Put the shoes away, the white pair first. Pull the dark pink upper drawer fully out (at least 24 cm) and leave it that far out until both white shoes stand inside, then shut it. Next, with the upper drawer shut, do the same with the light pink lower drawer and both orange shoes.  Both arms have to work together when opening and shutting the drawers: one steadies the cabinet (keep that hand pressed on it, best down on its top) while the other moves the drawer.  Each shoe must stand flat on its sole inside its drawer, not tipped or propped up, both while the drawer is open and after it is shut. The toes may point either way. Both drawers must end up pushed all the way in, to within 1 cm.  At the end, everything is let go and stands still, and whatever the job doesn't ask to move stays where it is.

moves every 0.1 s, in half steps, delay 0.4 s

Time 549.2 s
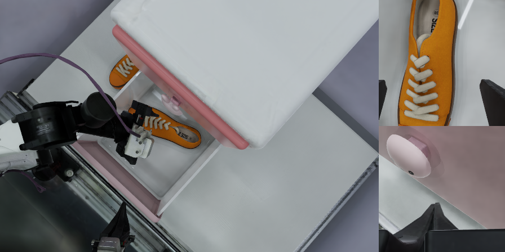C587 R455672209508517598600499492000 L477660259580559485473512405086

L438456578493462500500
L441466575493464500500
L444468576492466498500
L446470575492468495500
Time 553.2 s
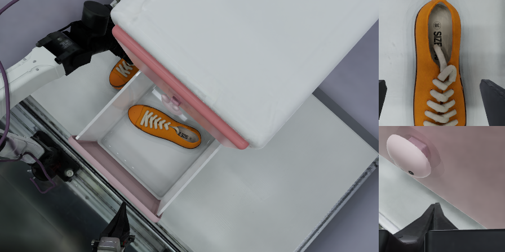C587 R455672209508517598600499492000 L457685332547572552575498434086

L502492503
L502492503
L501494502
L501496502
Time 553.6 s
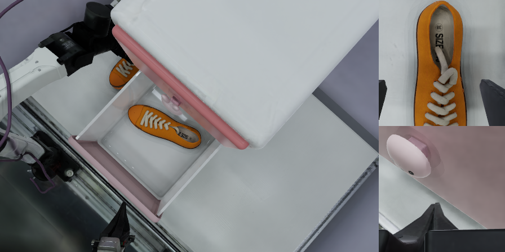C587 R455672209508517598600499492000 L457686333546571553576499435086

hold
hold
L501528497492500505500
L500560496484502512500
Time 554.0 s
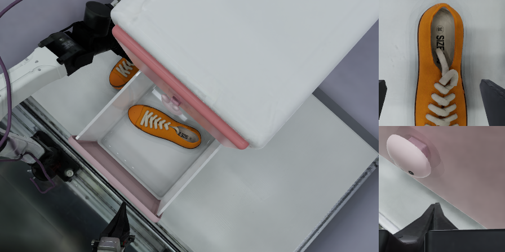C587 R455672209508517598600499492000 L458685333546571554576500435086

L500570496481502515500
L495590489483502514500
L490588485488502510500
L490582485493502507500
L490568485494502506500
L491566487494502506500
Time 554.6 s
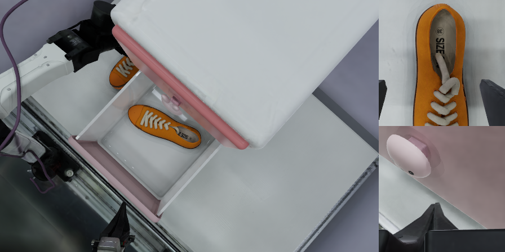C587 R455672209508517598600499492000 L459691335543574551576500435086

L492558488
L492556488
L490558485
L489554483496502505500
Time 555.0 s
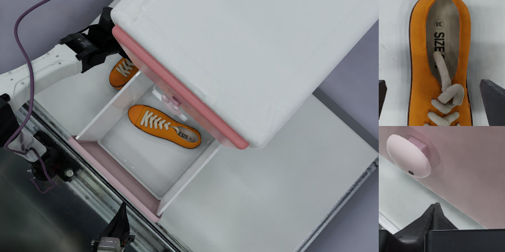C587 R455672209508517598600499492000 L458700334542577548576499435086

L489548483
L490544485
L490544485496502505500
L489546483496502505500
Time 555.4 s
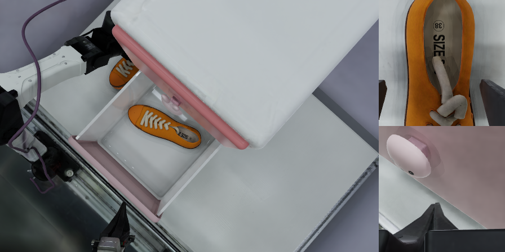C587 R455672209508517598600499492000 L459705334542577549576499435086

L488542481494502506500
L488536481494502506500
L488530481494502506500
L488526481494502506500
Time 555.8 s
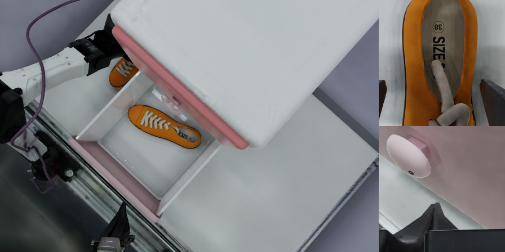C587 R455672209508517598600499492000 L459708335542576549576499435086

L486528483494502506500
L485528481494502506500
L488526481494502506500
L491518487
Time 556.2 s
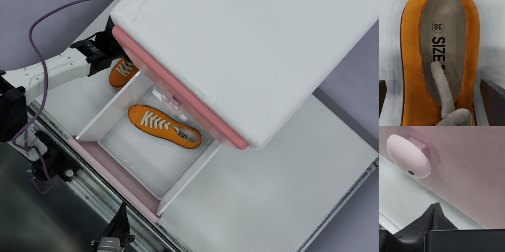C587 R455672209508517598600499492000 L459710335542576549576499435086

L497508495
hold
hold
hold
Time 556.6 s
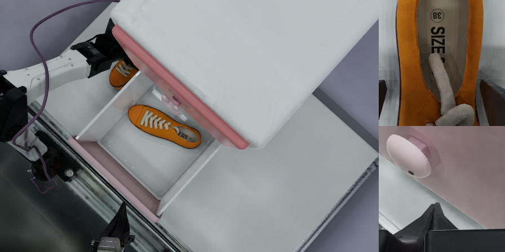C587 R455672209508517598600499492000 L458712333541578548576499435086

L499500498500500500460
L499500498500500500460
L497500499500498500460
L497500499500498500460
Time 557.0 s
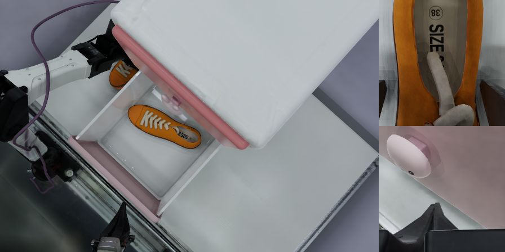C587 R455672209508517598600499492000 L458713333541578547576500435086

L497500499500498500460
L497500499500498500460
L504466507503498498490
L510432515506500494490
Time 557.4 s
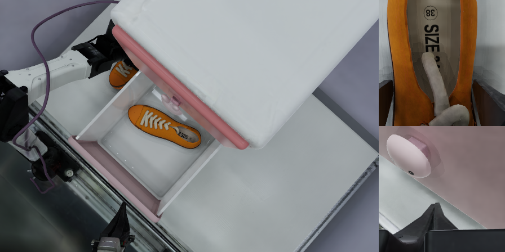C587 R455672209508517598600499492000 L458713332542578547575499434073

L508390516509502492490
L506350517512502490490
L510352522516502488490
L498326515519506485490
L499356517519506485490
L481354496515510490490
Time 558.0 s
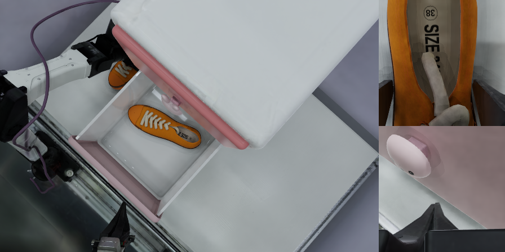C587 R455672209508517598600499492000 L457712331540580545575499434073

L472346478513516491490
L461332461512522492490
L477348475512518490490
L476350463511522488490
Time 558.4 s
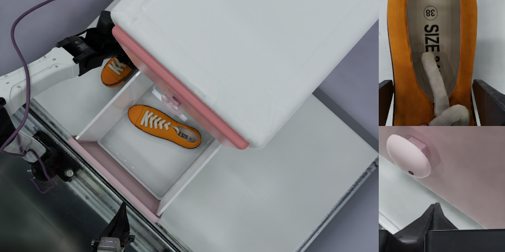C587 R455672209508517598600500492000 L456699330541579546574501433073

L472362449507524493490
L461364425502528496490
L458352413502530496490
L475372438506524491490
